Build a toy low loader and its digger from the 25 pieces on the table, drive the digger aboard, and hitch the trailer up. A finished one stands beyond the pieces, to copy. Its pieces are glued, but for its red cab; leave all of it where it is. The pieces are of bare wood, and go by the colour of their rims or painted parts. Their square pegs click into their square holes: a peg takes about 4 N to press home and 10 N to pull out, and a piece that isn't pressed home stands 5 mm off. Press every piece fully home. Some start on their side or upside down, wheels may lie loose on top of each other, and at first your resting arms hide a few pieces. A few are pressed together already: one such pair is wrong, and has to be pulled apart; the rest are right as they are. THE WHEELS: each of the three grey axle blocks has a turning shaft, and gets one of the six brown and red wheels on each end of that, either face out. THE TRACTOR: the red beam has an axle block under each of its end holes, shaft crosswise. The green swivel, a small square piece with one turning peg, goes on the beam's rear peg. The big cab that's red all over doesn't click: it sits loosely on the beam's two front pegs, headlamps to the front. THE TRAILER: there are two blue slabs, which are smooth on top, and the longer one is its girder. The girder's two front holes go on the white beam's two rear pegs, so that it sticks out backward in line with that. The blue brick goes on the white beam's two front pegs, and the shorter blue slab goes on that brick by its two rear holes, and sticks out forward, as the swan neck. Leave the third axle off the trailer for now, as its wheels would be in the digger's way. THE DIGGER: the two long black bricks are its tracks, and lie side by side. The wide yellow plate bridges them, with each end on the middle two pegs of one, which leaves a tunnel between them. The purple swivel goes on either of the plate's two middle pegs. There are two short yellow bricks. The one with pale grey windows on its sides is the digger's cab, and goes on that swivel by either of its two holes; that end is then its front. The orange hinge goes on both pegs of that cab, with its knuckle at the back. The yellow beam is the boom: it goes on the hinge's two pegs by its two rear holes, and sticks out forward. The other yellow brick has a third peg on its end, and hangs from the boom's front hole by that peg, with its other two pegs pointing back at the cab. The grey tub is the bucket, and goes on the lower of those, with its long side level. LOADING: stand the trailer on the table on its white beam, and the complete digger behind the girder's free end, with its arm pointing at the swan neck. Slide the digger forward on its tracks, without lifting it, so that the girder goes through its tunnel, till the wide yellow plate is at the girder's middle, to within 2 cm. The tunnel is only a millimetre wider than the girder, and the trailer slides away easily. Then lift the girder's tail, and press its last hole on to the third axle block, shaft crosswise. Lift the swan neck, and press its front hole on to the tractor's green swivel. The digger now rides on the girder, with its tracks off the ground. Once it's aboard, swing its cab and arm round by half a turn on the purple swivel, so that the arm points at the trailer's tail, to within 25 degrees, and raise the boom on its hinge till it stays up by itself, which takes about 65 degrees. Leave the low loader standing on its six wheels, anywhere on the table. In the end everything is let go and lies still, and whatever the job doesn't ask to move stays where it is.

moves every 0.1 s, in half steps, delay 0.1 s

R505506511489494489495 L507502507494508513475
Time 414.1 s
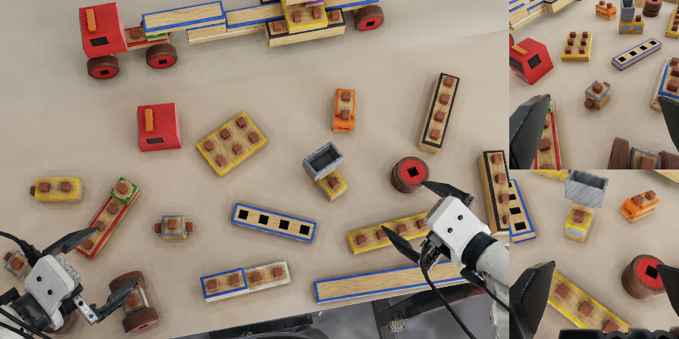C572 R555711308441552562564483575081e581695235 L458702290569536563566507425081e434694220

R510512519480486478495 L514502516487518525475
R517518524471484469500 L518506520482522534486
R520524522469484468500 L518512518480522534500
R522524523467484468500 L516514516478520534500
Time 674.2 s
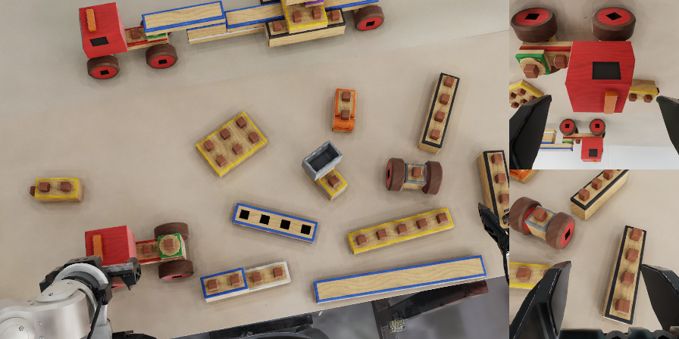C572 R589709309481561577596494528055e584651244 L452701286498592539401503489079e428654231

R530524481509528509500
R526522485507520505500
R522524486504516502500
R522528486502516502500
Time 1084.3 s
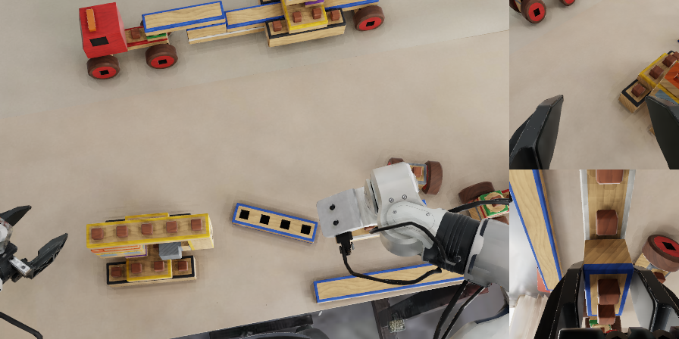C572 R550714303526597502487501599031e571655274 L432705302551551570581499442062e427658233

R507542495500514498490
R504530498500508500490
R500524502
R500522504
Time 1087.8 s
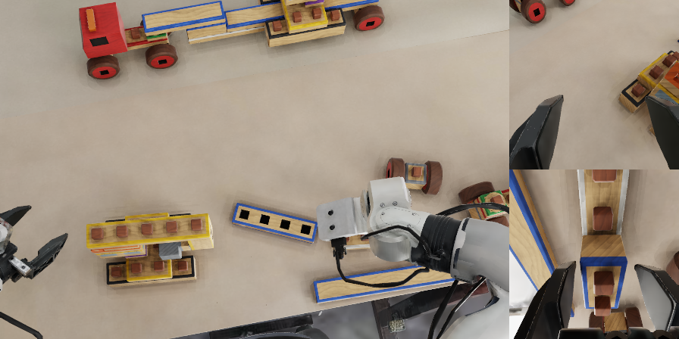C572 R550721302526597501494500600047e570659276 L432705302551551570581499442062e427658233

R494450495
R501484492
R505502494
R504502496
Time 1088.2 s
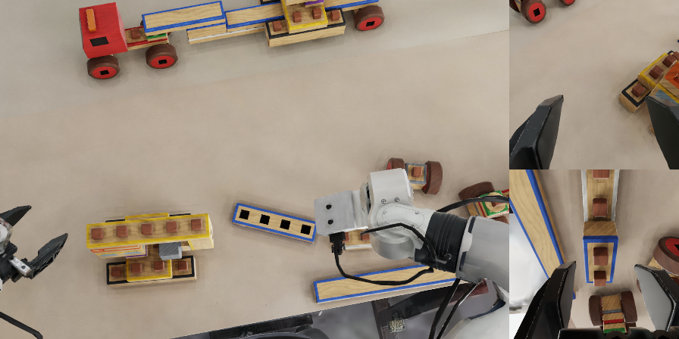C572 R549715302526597501494500600047e570655275 L432705302551551570581499442062e427657233

R502502498
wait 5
R510496503499508506500 L502470500500502500494
R519492506501518510500 L504440500498502500494
R523490509502522514500 L508422501498504500500
R511492507503514512500 L508450499
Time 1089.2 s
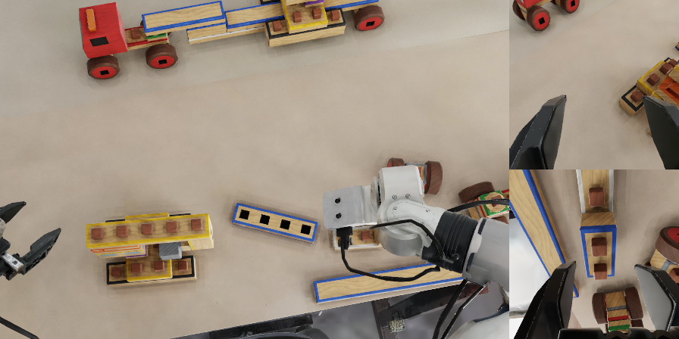C572 R552714303522597500503500600047e572655273 L432697302550551570581500441057e428655231

R513490510503516512500 L524456499495508507500
R517488510504520515500 L538448500494514513500
R523488511504524517500 L544442503494518517500
R525486513506528519500 L556458502490522521500
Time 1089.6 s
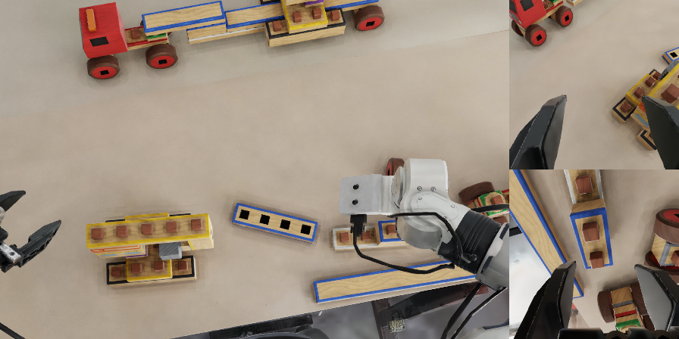C572 R556712304515599499515499599047e575655270 L437687303552555565577504436057e428653230

R528482517507532523500 L568472502487526527500
R532480520507536525500 L578486503486530531500
R532480522507534525500 L574494502488530533500
R532480522507534525500 L572500502488530535500
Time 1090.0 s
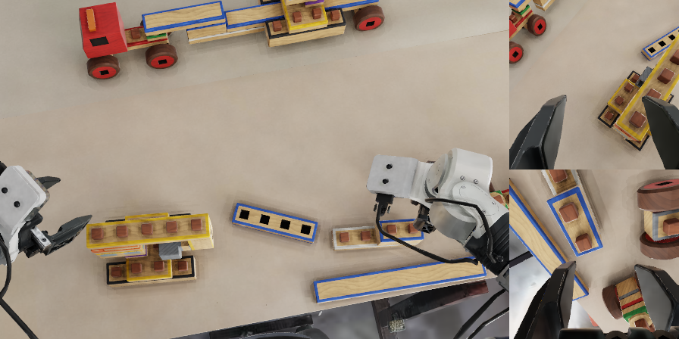C572 R562709307503600501535498594047e578655265 L451683304553567551563509423057e428654236

R532478522509536525500 L570502502490528535500
R534478522509538525500 L568504504490528535500
R534478522509538525500 L566504503490526535500
R522484515506524517500 L564508505488526535500
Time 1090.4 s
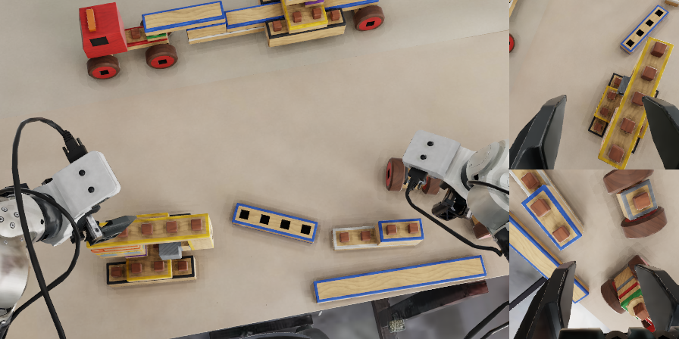C572 R569706311490599506555500583047e580655263 L466683304549579536543514411057e430655249

R507490507503510510500 L562510505488524535500
R500496502 L562510505488524535500
L564508507488526535500
L563506509490524533500
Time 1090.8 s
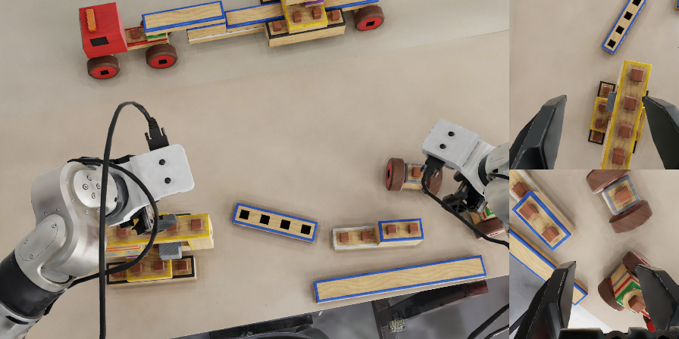C572 R571705312488599508559501581047e580655262 L479683304538590521522514403057e439652263

L563504511490526533500
L563504511490524533500
L565502513492526533500
L565508513492526531500
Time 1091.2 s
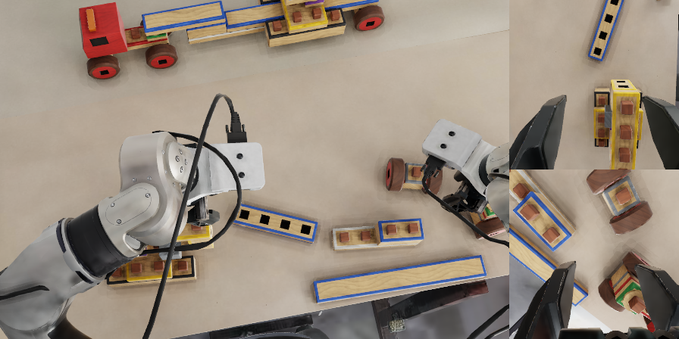C572 R570705312487599508559501581047e580655262 L492684305523597508501508400057e454646272

L563510515494526532500
L558528517495524530500e597484513
L553540516497522528500e592494506
L537540512496516520500
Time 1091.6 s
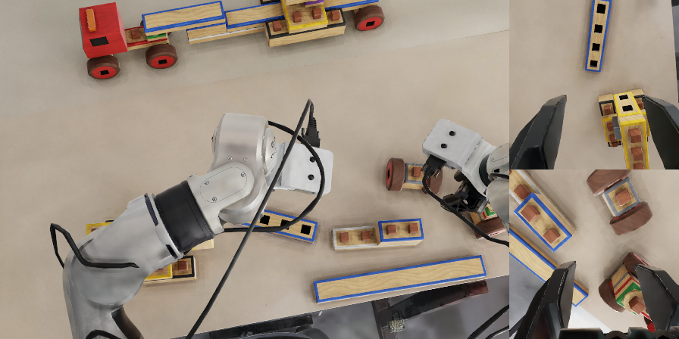C572 R570705312487599508559501581047e580655262 L505689305507600499482500402057e470645277

L521552512501510512500
L511562513503504508500
L509574509503504508500
L505546509505504507500
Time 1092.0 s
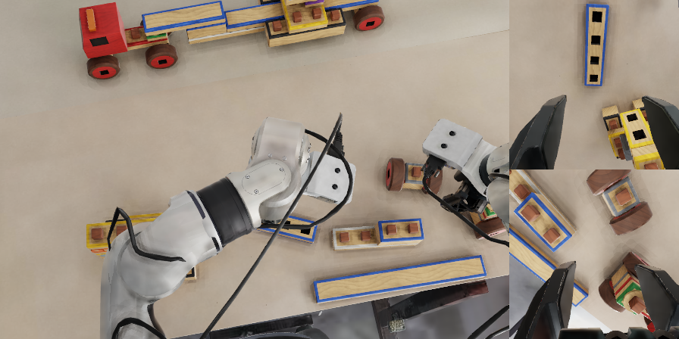C572 R570705312487599508559501581047e580655262 L509701306502600495477496403057e477649278

L499546510507502505500e510512503
L499558510507502505500e506520505
L498574502
L500552504
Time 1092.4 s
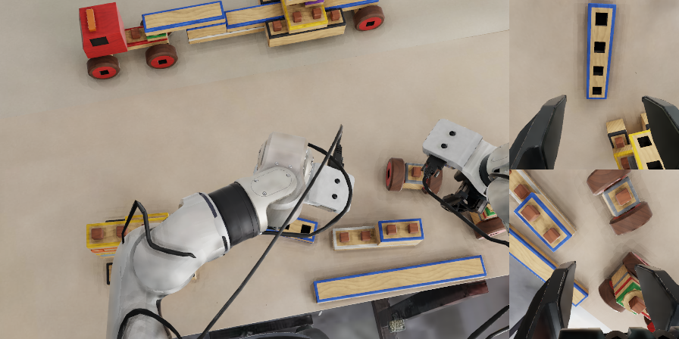C572 R570705312487599508559501581047e580655262 L509712306501600496477496403057e478654280

L499538506506502503500
L499534506506502503500
L497536506506502503500
L499528508506502505500
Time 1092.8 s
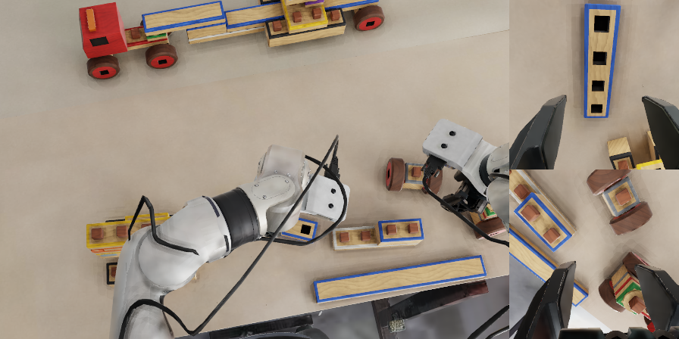C572 R570705312487599508559501581047e580655262 L509720306501600496477496403057e478659281

L499522508506502505500
L499516510507502505500
L497514510508502503500
L499514510506502503500
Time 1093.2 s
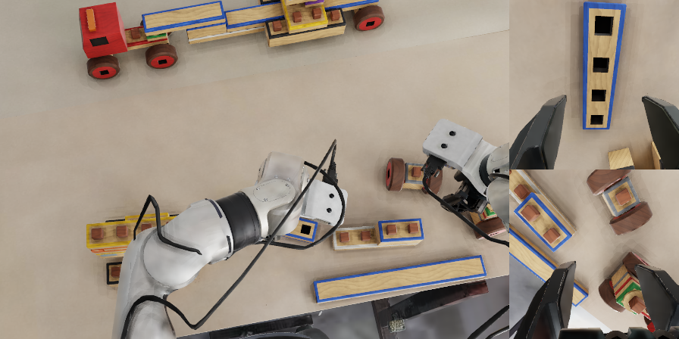C572 R570705312487599508559501581047e580655262 L509724306501600496478497403057e478662281

L499514508506504503500
L499512510506504503500
L499506508506504505500
L499500508506502505500
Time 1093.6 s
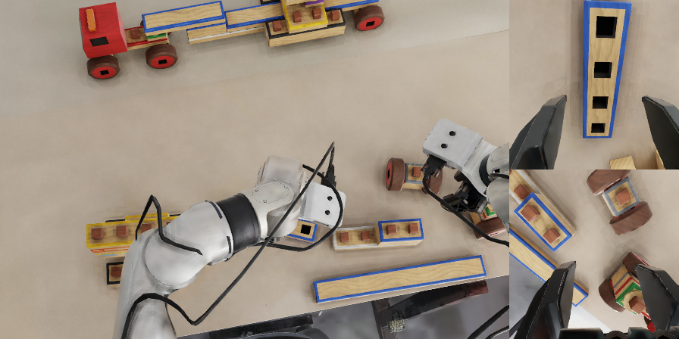C572 R570705312487599508559501581047e580655262 L509727306501600496477496403057e478664281

L499496508506502503500
L499496508506502503500
L499496508506502503500
L499496506506504503500
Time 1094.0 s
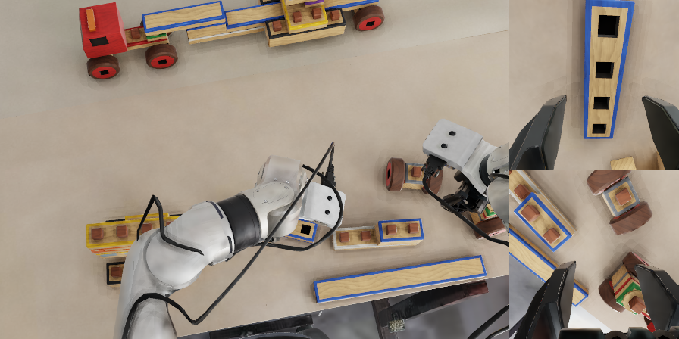C572 R570705312487599508559501581047e580655262 L508727306501600496478497403057e479664281

L501496506506504503500
L501496506504504502500
L501496506504502502500
L501496506504502502500
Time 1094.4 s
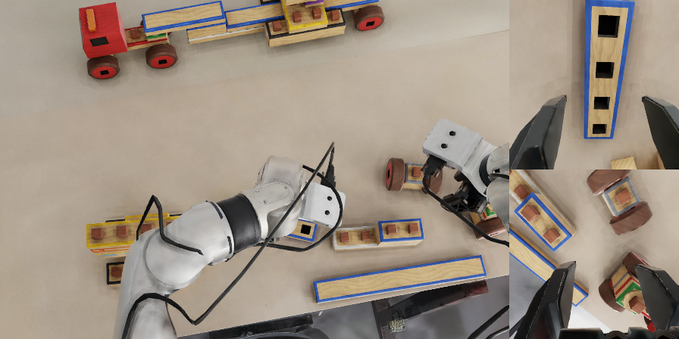C572 R570705312487599508559501581047e580655262 L508727306501600497478497403057e478664281

L499496506506504503500
L499496506506504503500
L500496504504504504500
L501496506504502504500
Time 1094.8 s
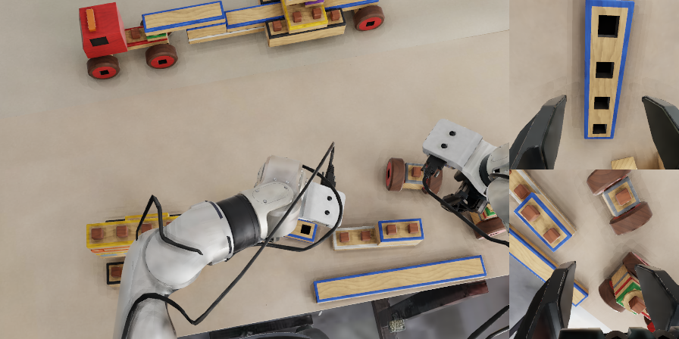C572 R570705312486599508559501581047e580655262 L509727306501600497477497403057e478664281

L499496506506502503500
L499496508506502503500
L500496504506504503500
L501496506504502502500
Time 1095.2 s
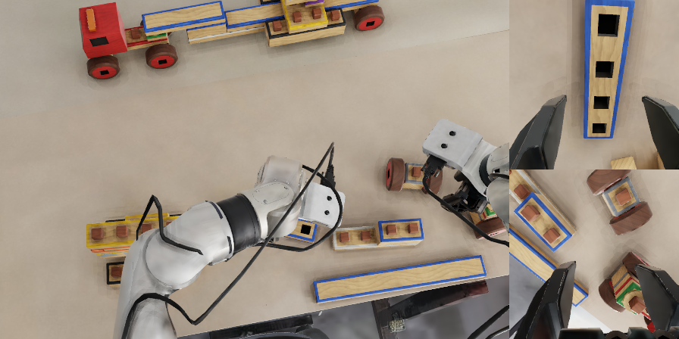C572 R570705312486599508559501581047e580655262 L508727306501600497477497403057e478664281

L502514504506506503500
L500530502506508501500
L500528504506508501500
L502516504506506503500
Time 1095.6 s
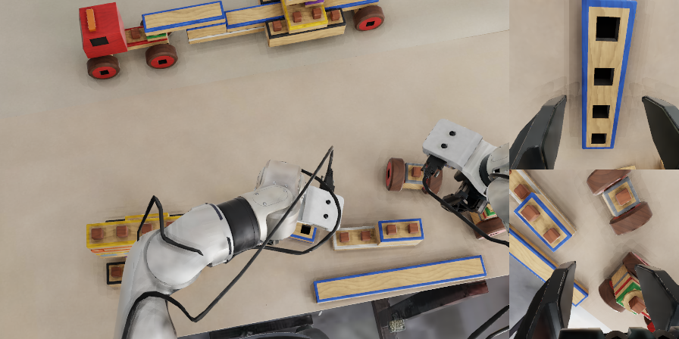C572 R570705312486599508559501581047e580655262 L508731305502600496476497403057e478666281

L501504508506504503460
L501500508506504503460
L499496508506504503460
L499496508506504505471
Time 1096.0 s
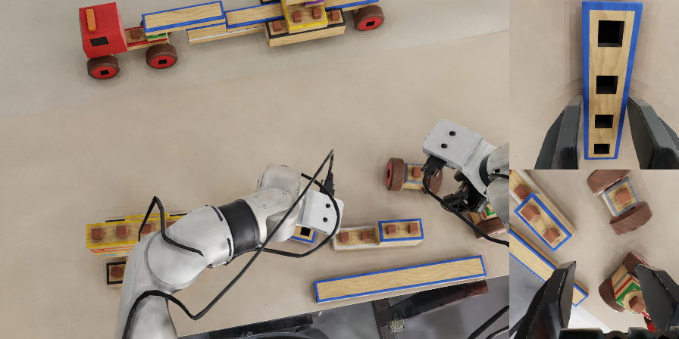C572 R570705312486599508559501581047e580655262 L509732305502600497476497403031e478667281

L499496508506504505471
L499496508506504503471
L499488508506504503490
L499480506506504503490
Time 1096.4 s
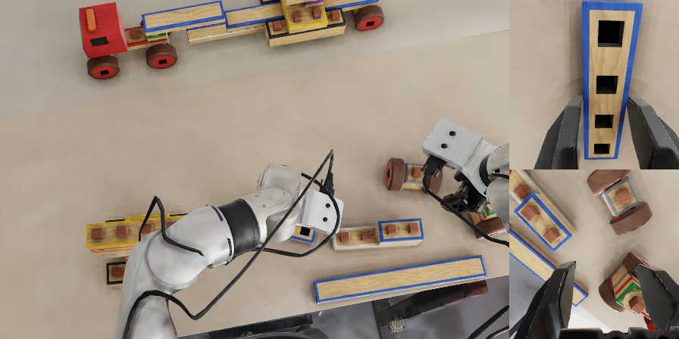C572 R570705312486599508559501581047e580655262 L508732305501600497476497403031e478666281

L499456506506504503490
L502434504
L504448502
L504476498
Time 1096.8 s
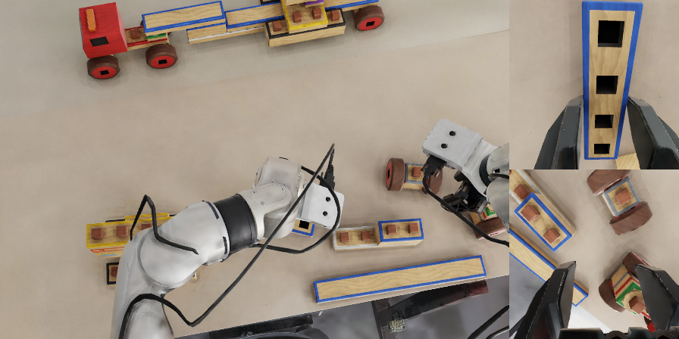C572 R570705312486599508559501581047e580655262 L508724307501600500475500403031e477663281

L504492500
L504494502
L504494502
L504494504
L504494502
L504494502
L504494502
L504494502
L504494504
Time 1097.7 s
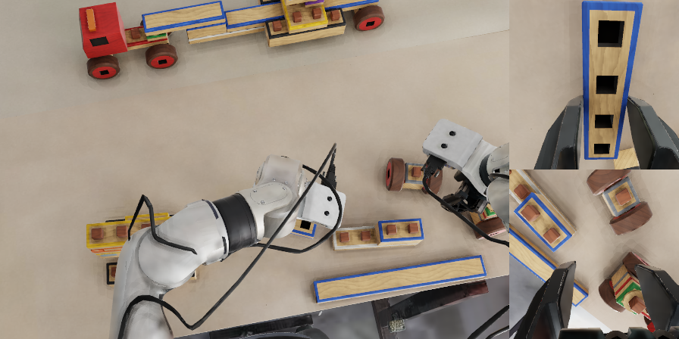C572 R570705312486599508559501581047e580655262 L508724306501600499475499403031e477661281

L502494504
L502494504
R484492496503496508500 L502464502502500496490
R471486493506490517500 L500434500503498492490
R457482489507484523500 L500416496501500490490
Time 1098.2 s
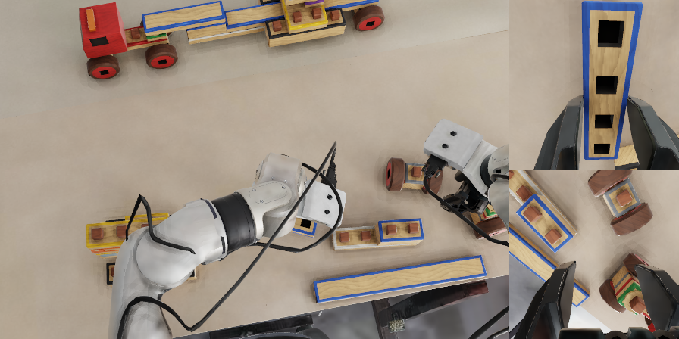C572 R569704311482598509558503582047e581655261 L508718307503600500476501403031e476659281

R466488494506488517500 L503446494501502494490
R464488494506488517500 L505446493501502492490
R461486492506486521500 L503434494501500490490
R455482487507484525500 L500416496501498488490
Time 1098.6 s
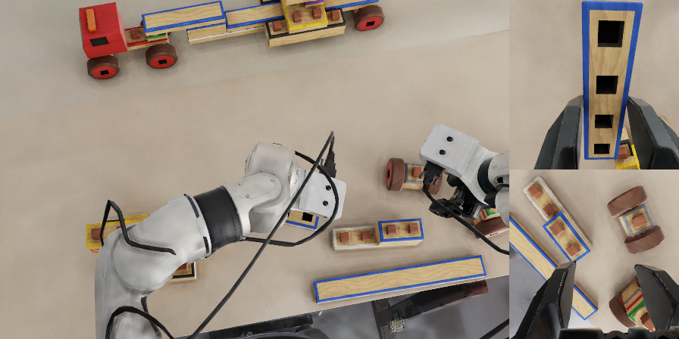C572 R563701310471595511551506586047e582654258 L508707306509600500477502403031e472652280

R467488492504488519500 L505446494501500492490
R465486492506488519500 L503446492499500488490
R459484491505486523500 L501434490500498482490
R453480489507484525500 L499422492502498478490
